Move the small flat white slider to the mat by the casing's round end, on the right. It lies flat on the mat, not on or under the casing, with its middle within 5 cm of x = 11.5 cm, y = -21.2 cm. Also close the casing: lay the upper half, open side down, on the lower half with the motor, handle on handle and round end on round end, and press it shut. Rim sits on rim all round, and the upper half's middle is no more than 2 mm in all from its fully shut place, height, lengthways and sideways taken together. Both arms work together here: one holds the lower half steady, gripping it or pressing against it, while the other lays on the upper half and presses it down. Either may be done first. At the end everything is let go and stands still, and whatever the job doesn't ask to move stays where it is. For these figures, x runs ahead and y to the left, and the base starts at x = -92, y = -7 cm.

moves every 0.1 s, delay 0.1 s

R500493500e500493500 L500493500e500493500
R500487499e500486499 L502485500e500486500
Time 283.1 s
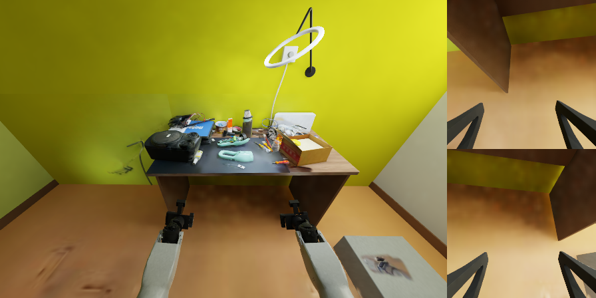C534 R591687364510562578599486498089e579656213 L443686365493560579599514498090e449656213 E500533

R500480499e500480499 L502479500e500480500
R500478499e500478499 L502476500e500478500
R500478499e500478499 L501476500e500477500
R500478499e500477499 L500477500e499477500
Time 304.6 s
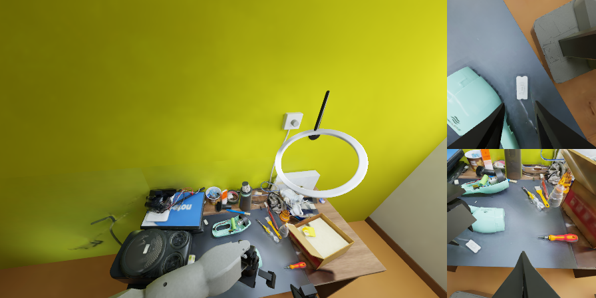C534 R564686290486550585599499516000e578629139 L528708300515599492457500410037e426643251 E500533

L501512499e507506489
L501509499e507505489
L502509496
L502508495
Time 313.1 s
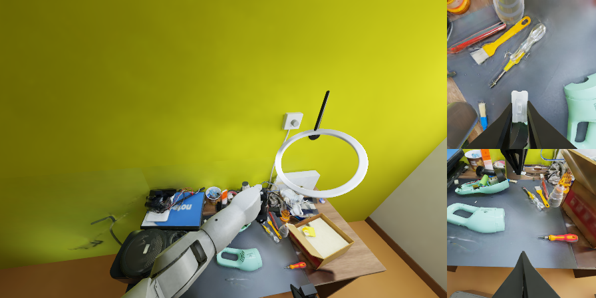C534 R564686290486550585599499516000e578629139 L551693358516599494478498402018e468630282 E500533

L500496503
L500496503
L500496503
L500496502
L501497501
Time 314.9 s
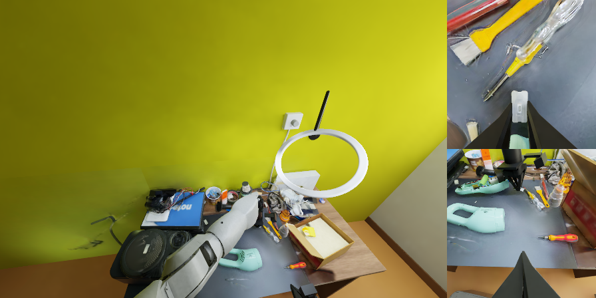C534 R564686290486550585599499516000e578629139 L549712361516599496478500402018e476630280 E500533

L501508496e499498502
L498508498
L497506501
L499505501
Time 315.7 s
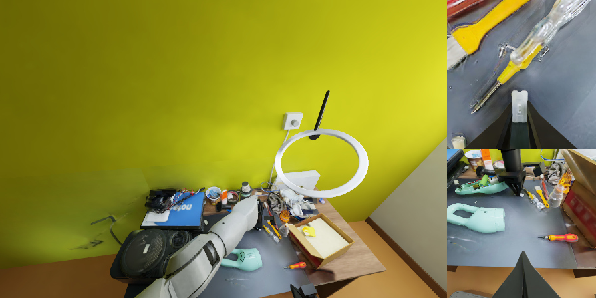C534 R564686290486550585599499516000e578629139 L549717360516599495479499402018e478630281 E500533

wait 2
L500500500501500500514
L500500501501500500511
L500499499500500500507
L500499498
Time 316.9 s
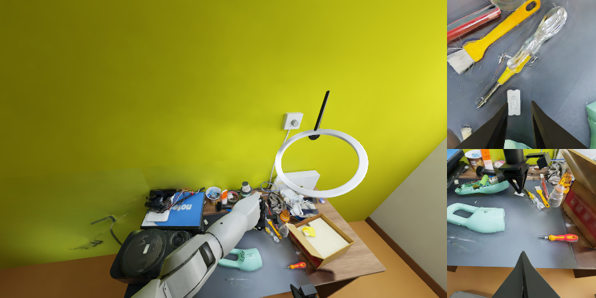C534 R564686290486550585599499516000e578629139 L552705358517598495478499402029e471630281 E500533

L483457496500499500500
L475472485499499499500
L478488486
L474501480498499500509
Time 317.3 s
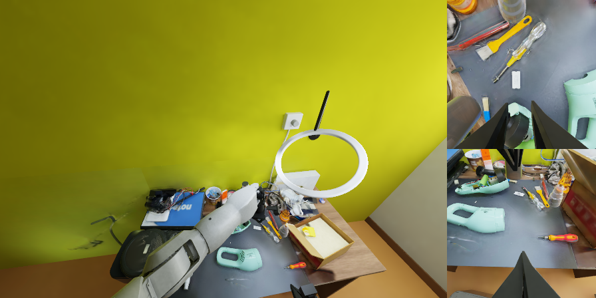C534 R564686290486550585599499516000e578629139 L544690357519598497479501402030e458631280 E500533

L472504473497498499509
L472501468497499498506
L467503470497499499507
L466502472497498499506
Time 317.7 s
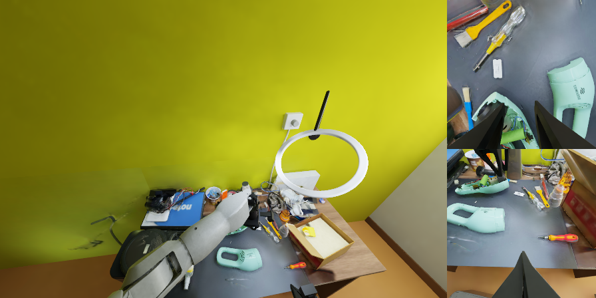C534 R564686290486550585599499516000e578629139 L535691346521598495480499402041e445635274 E500533

L468500472497498498500
L470502471497499498506
L469505469497499499506
L470506470497499499500
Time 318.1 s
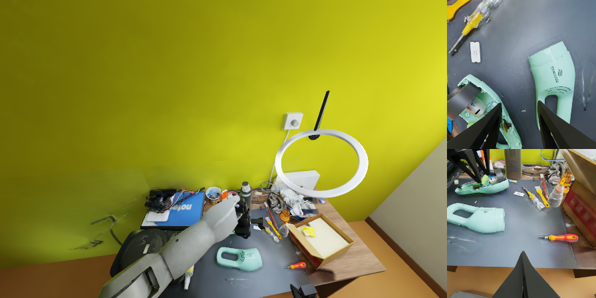C534 R564686290486550585599499516000e578629139 L525692338523597493481498402047e434638267 E500533

L470508471497499499500
L471510472497499499500
L473510473497499499500
L482507481
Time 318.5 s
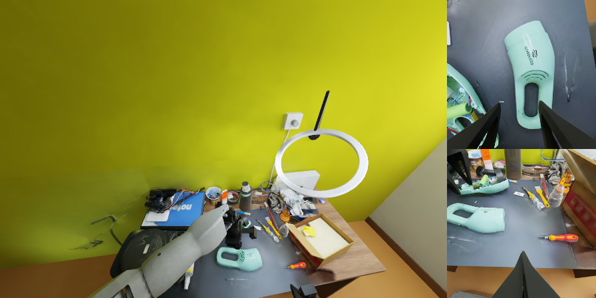C534 R564686290486550585599499516000e578629139 L515695328525596490483495402048e424639258 E500533

L486505485499499499500
L488504487
L489503486499500499500
L487505487
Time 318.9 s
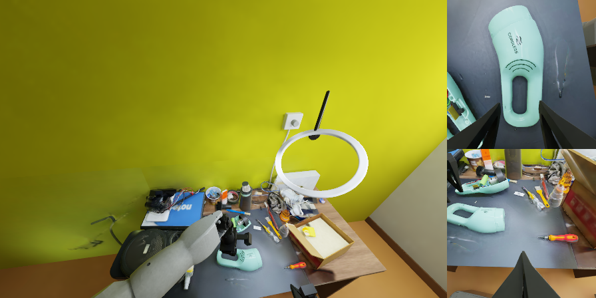C534 R564686290486550585599499516000e578629139 L510698324527596491483495402048e419640253 E500533

L490504489498500499500
L493501491
L493501493
L493501492e498502490
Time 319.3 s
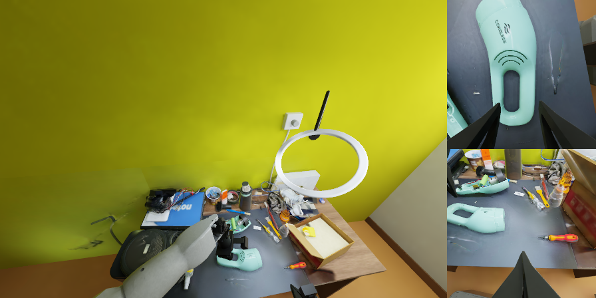C534 R564686290486550585599499516000e578629139 L507700321527596489484494402048e417640249 E500533

L493501492e498502489
L495502491
L498500492
L498499495
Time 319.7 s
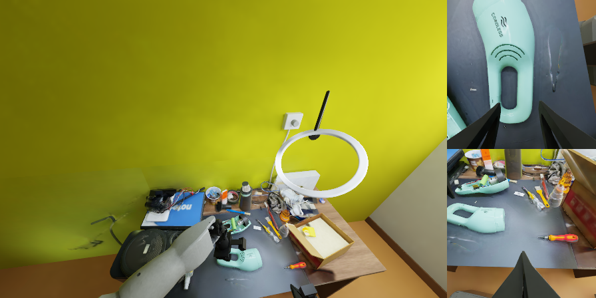C534 R564686290486550585599499516000e578629139 L506700320528595490484494401048e416641247 E500533

L498498497
L498498497
L498498497
L499498497
L499498497
L499498499
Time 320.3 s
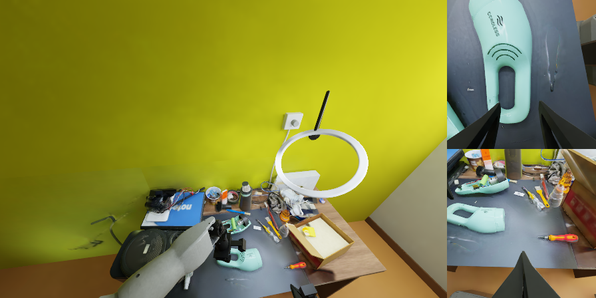C534 R564686290486550585599499516000e578629139 L505700319528595489484494401048e416641246 E500533

L499498499
L500498499
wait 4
L500510498
L501519496501500501500
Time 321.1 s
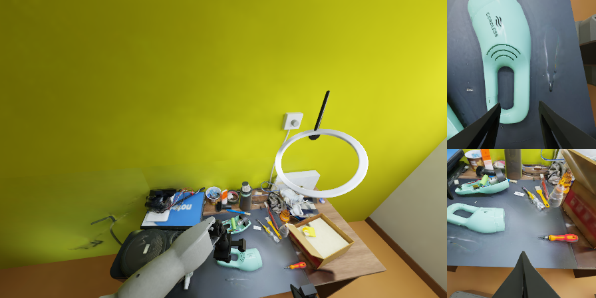C534 R564686290486550585599499516000e578629139 L505700319528595489484494402048e416641246 E500533

L501523494
L503515493
L503511498
L503510501
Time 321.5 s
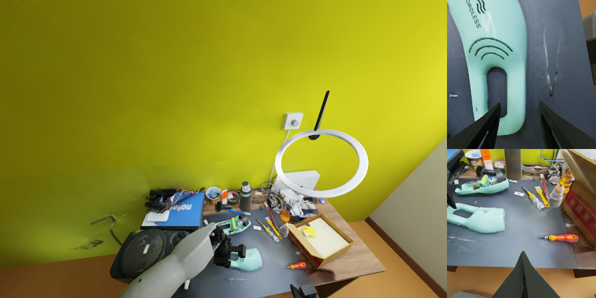C534 R564686290486550585599499516000e578629139 L505708316527596489483493402048e417642244 E500533

L501510501
L502506500
L502506499
L502507500
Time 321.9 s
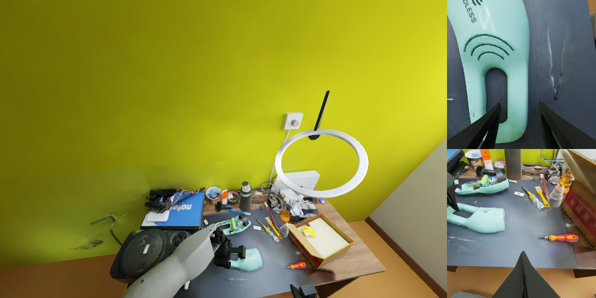C534 R564686290486550585599499516000e578629139 L505711317527596489483494402048e418643244 E500533

L502507500
L502507500
L502507500
L502504500
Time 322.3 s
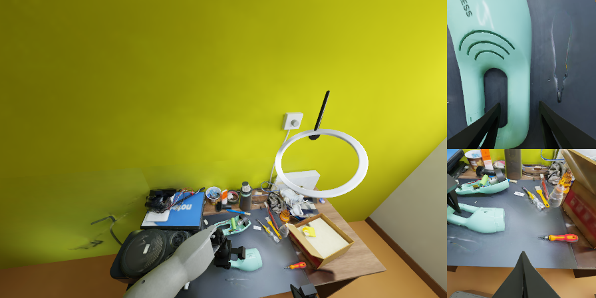C534 R564686290486550585599499516000e578629139 L505714317527596489484494402048e419643243 E500533

L501502500
hold
hold
hold
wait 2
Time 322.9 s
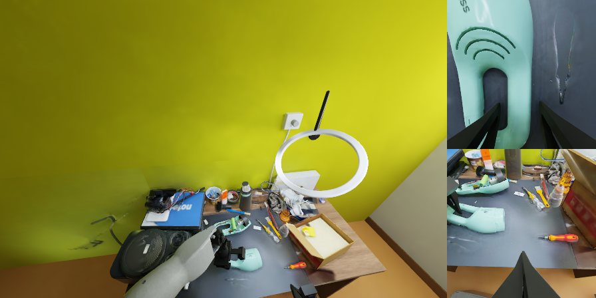C534 R564686290486550585599499516000e578629139 L505714317527596490484494402048e419644243 E500533

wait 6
L501500501500500501500
L502501501
L502499501500500501495
L501498501500500500495
L499498501501500500490
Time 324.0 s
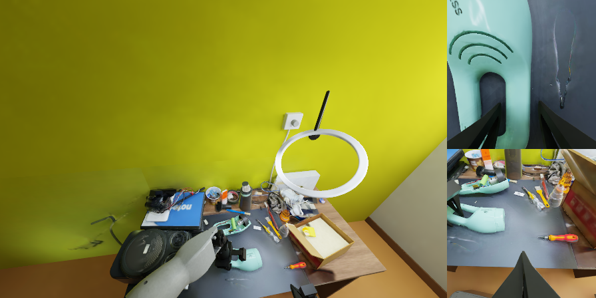C534 R564686290486550585599499516000e578629139 L506715316527596489483493402043e420644243 E500533

L499498501500500500490
L499498501500500500490
L499497501500500501490
L499498501500500501490
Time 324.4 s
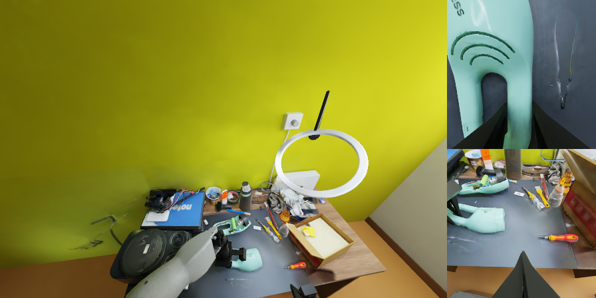C534 R564686290486550585599499516000e578629139 L506715317527596489484494402030e420644243 E500533

L499497502500500500495
L499498501500500500495
L499498501500500500495
L499498501500500500505
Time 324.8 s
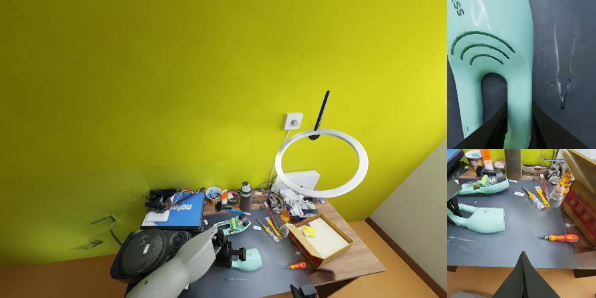C534 R564686290486550585599499516000e578629139 L506715317527596489483494402030e420644243 E500533

L499498500
L499498500
L499498501
L499498501
L499498501
L499498501
L499497501
L499497501
L499498501
hold
L499498500
L499487500
L500476501
L500465501
L499459504
R493502508500499501500 L498457507
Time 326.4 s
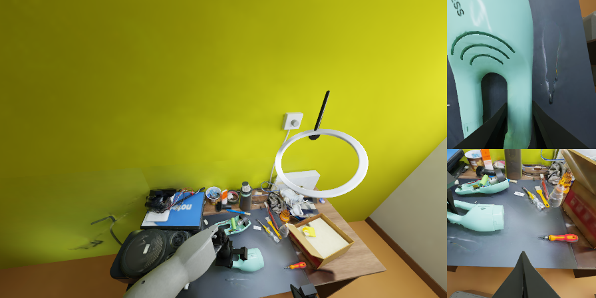C534 R564686290486550585599499517000e578631141 L507704315527596488483492402030e417642245 E500533

R486505517500497501500 L497457509
R488503515 L497472507
R487503519501498500500 L496482512501498499500
R483508523500497499500 L495488514500497498500
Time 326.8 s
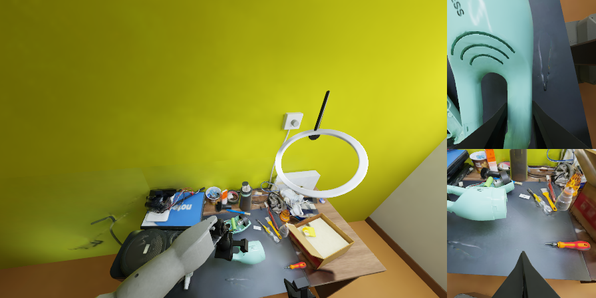C534 R559687296483549585598500519000e578635146 L506694319527596490483495402030e415640248 E500533

R477511529500496500500e502521530 L494488516499496498500
R486503524 L496491511499497498500
R487504522500498500500 L496493517499496498500
R483509523499497499500 L495496522499495497500
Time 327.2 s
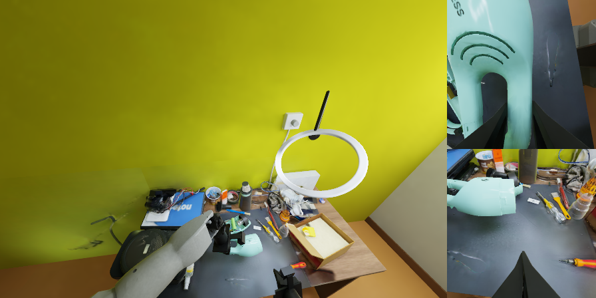C534 R552691305479549585597501524000e578641155 L504692323530595490488493401030e415639249 E500533

R477512528500496500500 L494497528499494496500
R486503523501497500500 L496496520500497497500
R486503523501498500500 L497497519500497497500
R481508524500497500500 L496497523499495496500
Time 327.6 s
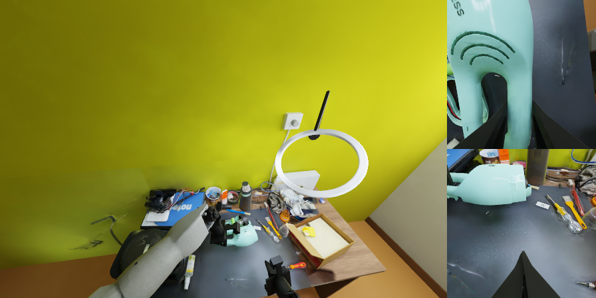C534 R546694313476549584596500528000e577646164 L501693332535593490494492401030e417640251 E500533

R475512528499496500500 L496498528499494495500
R483503523 L496496522500496497500
R486503524501498500500 L497495522500496497500
R483508525501497501500 L496496525499495496500
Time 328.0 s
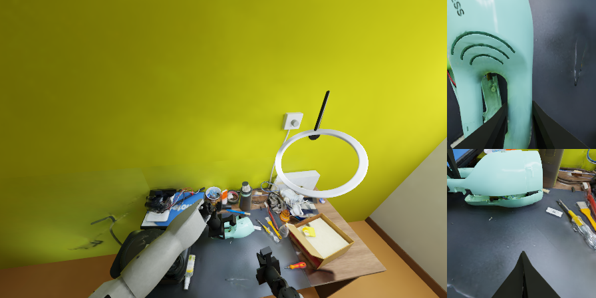C534 R538698323472549582595500532000e575651174 L499693340540591491500490400030e420640254 E500533

R479512528500496501500 L495498529499495496500
R481508533 L494498529500495496500
R484506532 L497499525500495496500
R487505528 L499500518500496497500
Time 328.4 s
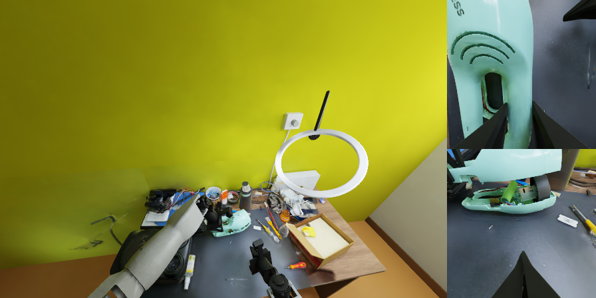C534 R532704333469550581594501535000e572654184 L497694350545589493507489401030e423640257 E500533

R491503517 L500499511500498498500
R493503513 L502500505
R494504512 L503501503
R493505512 L502501503
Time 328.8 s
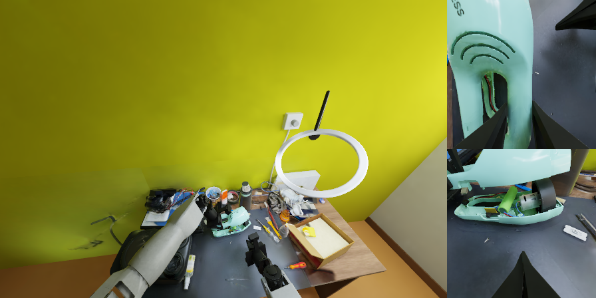C534 R529707339469550581593501536000e570656191 L497696352547588494509488401030e425640258 E500533

R494500512 L502500502
R495499510 L502500502
R495501508 L502500501
R495502507 L502500501
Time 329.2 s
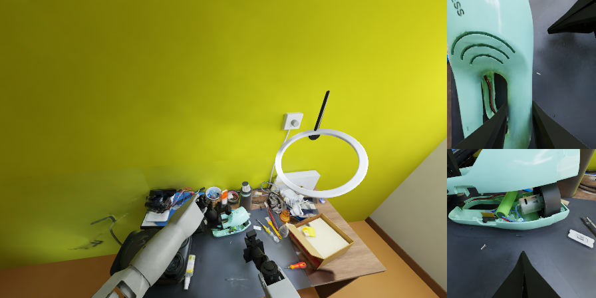C534 R528708342469550581593501535000e568656195 L497698353547588494509488401030e426640258 E500533

R495501508 L502501501
R496499508e502500509 L501501501
R497498505e503500507
R498498503 L501497501
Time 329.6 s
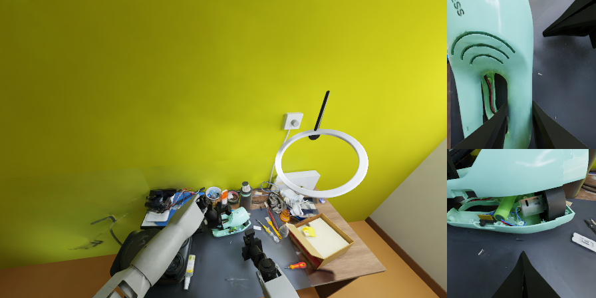C534 R525708345468549581593501536000e568656197 L497699353547588494509489401030e427640258 E500533

R502499501 L501497501
L501497501
L501497501
L501497501
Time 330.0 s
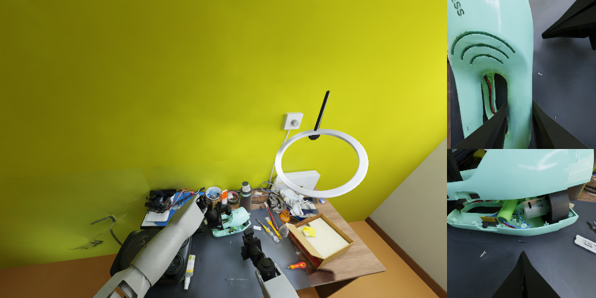C534 R526708345469549581593501536000e568657199 L498699353547588494509489401030e427640258 E500533

L501498501
L500498501
L500498501
L500498500
L500498501
hold
L500498500
R497499506 L503500499
R494500510 L505501497501499499500
R492499512 L505502496
R492497510 L505504496
R492497507 L504507496
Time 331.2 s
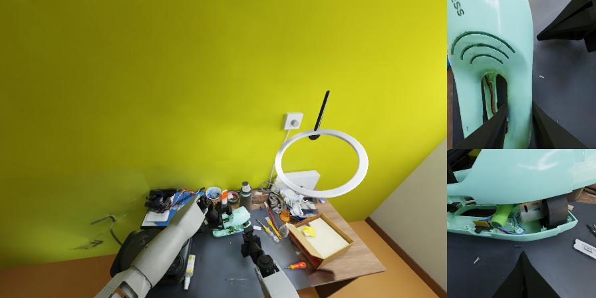C534 R525709349469549581594500535000e567657201 L499699353547588496510490401030e428641258 E500533

R493498504 L503505498
R494499504 L502505499
R494499504e504499506 L501507498
R495498504e505499506 L501507498
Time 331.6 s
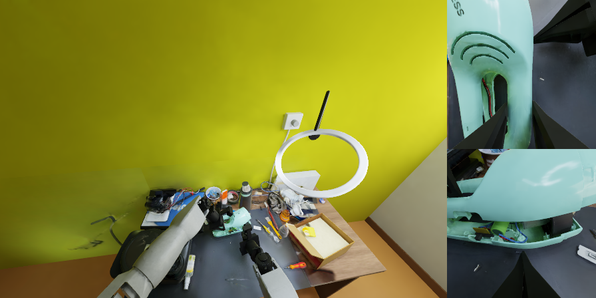C534 R524709350470549581594501535000e567657203 L500701353548588496510490401030e429641258 E500533

R496497502 L501504498
R502499502 L500501498
L500500499
hold
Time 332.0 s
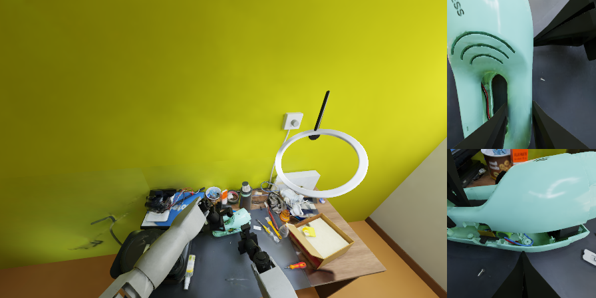C534 R522709351469549581593501536000e567657204 L500702353548588496510490401030e429642257 E500533

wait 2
L499502499
R500499501 L498505499
R500498501 L498504499
R499498501 L499505499499500501500
R499498502 L499505499
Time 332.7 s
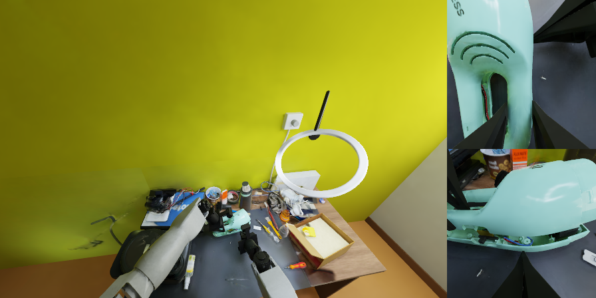C534 R523709351469549581593501536000e567657205 L499704353548588496510490401030e430642257 E500533

R499499501 L500506499
R499499501 L501506499
L501504499
R499498501
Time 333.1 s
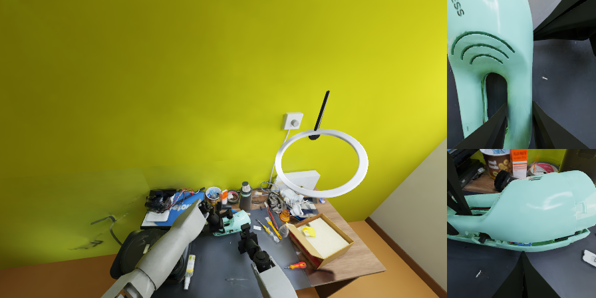C534 R523709351469549581593501536000e568657205 L500707353548588495510489401030e430642257 E500533

R499497501
R499497501
R499497501
R499497501
R499497501
R499498500
R500498500
Re505499501
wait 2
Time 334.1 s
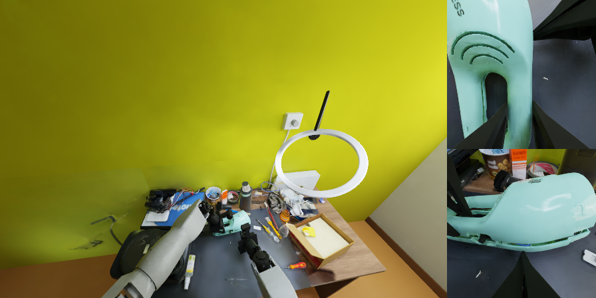C534 R523709351469550581594501535000e568657205 L500707353547588496510490401030e430642257 E500533

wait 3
R500499501
hold
R499498502 L500500500500500501500
R499498502
R499498502 L500501500
R499498501 L500502499500500501500
R499498501 L501503499
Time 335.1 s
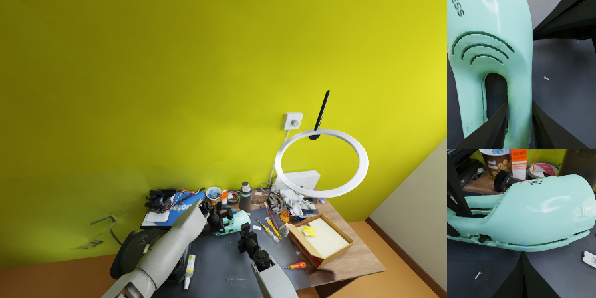C534 R523709352469550581593501536000e568657206 L500707353547588496510490401030e431642257 E500533

R499498501 L501503499
R499498501 L501504498
R499498501 L502505498
R499498501 L502506498
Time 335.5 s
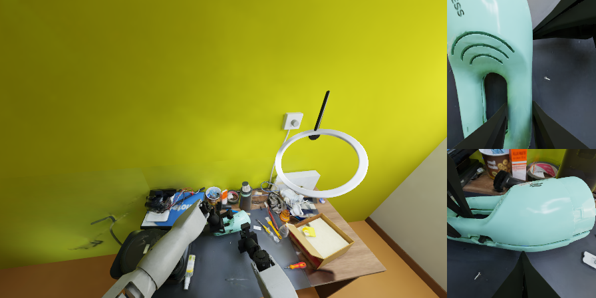C534 R523709352469550581593501536000e568657206 L500708353547588496510490401030e431642258 E500533

R499499501 L502505497
L501503498
L501503497
L501503497
L501503497
L501503497
L501503497
L501503497
L501503497
L501503497
L501503497
L501503497
L501503497
L501503497
L501502498
L501501498
L500500499500500500514
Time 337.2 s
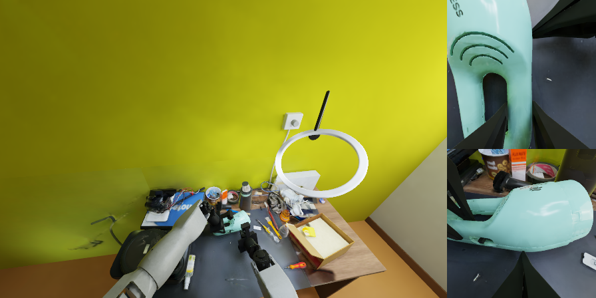C534 R523709352469549581594501535000e568657206 L500709353547588496510490401030e431642258 E500533

L500500500
L500499500500500500511
R500498499 L499496502
R503498491 L497486504
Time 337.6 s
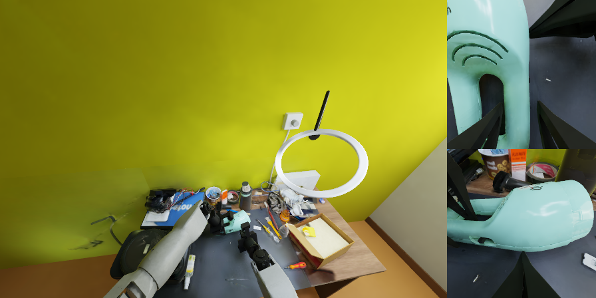C534 R522709353469549581594501535000e569657205 L500709353547588495510490401044e431642258 E500533

R506499484 L495476505
R509495476 L493465506
R511494473 L489463507
R512493476 L488464509
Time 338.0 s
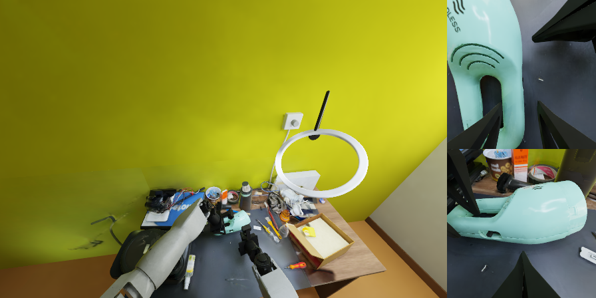C534 R524706346468549582593501536000e570657201 L499701352546588494509489401044e429641258 E500533

R510492481 L490469508
R508493485 L493475505
R506493488 L495479504
R506495490 L496482504
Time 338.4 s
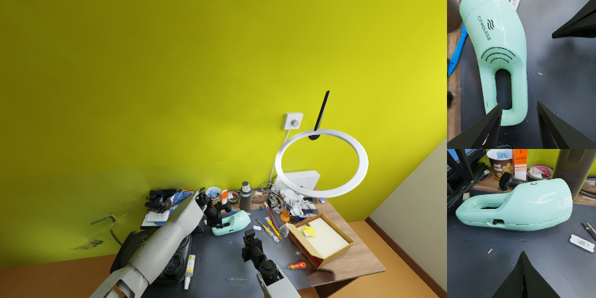C534 R526703341468549582593501536000e573656194 L497693354546589495509490401044e425639259 E500533

R506497491 L496484504
R505498492 L496486504
R505498492 L496487503
R504497492 L496487503
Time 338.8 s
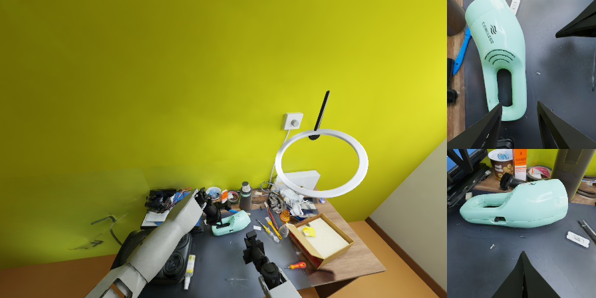C534 R527702339468549582593501536000e574655191 L496689354546589495509490401044e424638260 E500533

R505497493 L496486503
R505498494 L496487504
R504499496 L497490504
R503500497 L498493503
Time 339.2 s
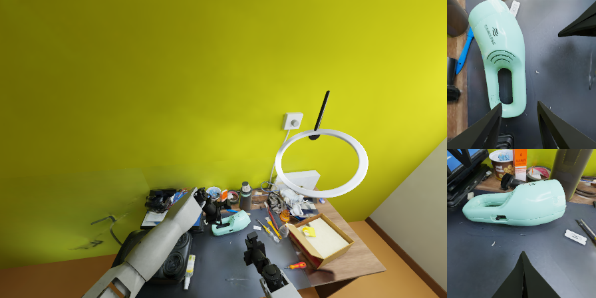C534 R528701337468549582593501536000e574655190 L496687355546589495509490401044e423638260 E500533

R502501498 L498494502
R502500498 L498494502
R502500498 L498495502
R502500498 L499496502
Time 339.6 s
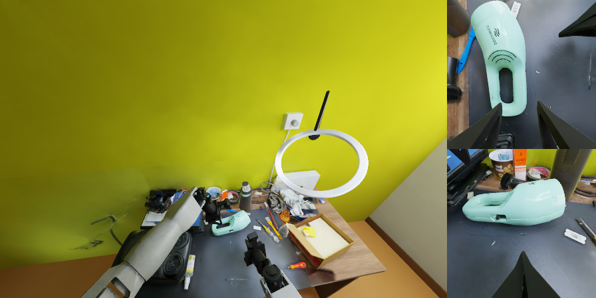C534 R528701337469549581593501536000e575655190 L495686355546589496509490401044e423637260 E500533

R502500499 L500497501
R502500499
hold
hold
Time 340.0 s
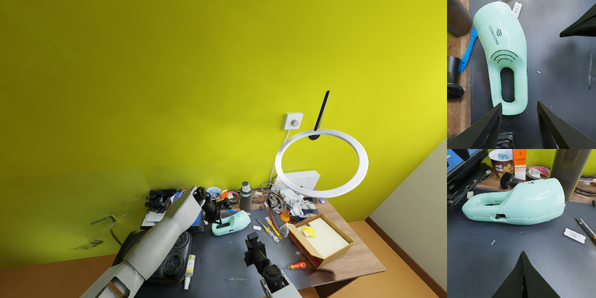C534 R528701337469549581593501536000e575655190 L495686356546589496510490401044e423637260 E500533

hold
hold
hold
hold
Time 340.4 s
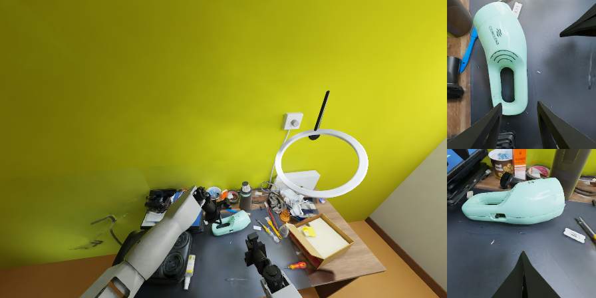C534 R528701337469549581593501536000e575655190 L495686356546589496510490401044e423637260 E500533

hold
hold
hold
hold
